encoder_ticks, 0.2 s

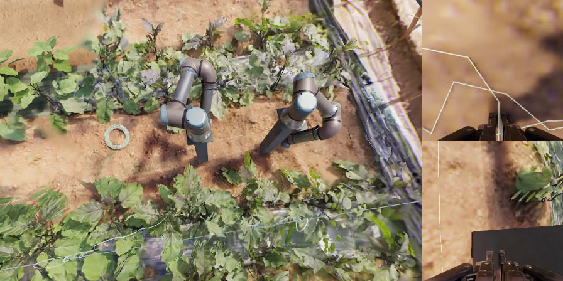R joints -109 15 116 -190 -111 -103, -120 -302 306, 57 17 -81, 82 -5 57, 9. L joints 162 43 79 -210 -89 250, -73 534 87, -3 -2 -100, 5 -100 2, 8. Camera 475 -292 2102, -30 4 -95, 14 99 0
805,2216,3365,-112,789,876,9,3892,2534,2945,-342,1033,4894,8

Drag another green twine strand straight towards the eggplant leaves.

805,2216,3365,-112,789,876,9,3892,2537,2939,-339,1033,4894,8
